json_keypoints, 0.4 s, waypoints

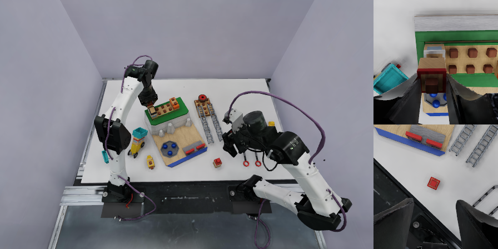R 143 -170 281, 50 49 -71, 70 -72 0, 52. L 406 191 194, 34 16 -93, 44 -90 1, 31. Camera -173 14 950, 51 -2 -86, -1 -100 1
{"right": {"points": [82.6, -228.0, 366.3, 118.0, -143.8, 280.6, 168.0, -195.3, 280.6]}, "left": {"points": [364.8, 172.0, 305.1, 417.4, 167.7, 194.3, 395.0, 213.7, 193.7]}}

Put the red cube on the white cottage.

{"right": {"points": [82.4, -227.9, 366.1, 118.1, -143.8, 280.5, 168.0, -195.3, 280.6]}, "left": {"points": [367.0, 171.3, 299.0, 415.3, 173.0, 187.6, 398.8, 206.8, 187.3]}}
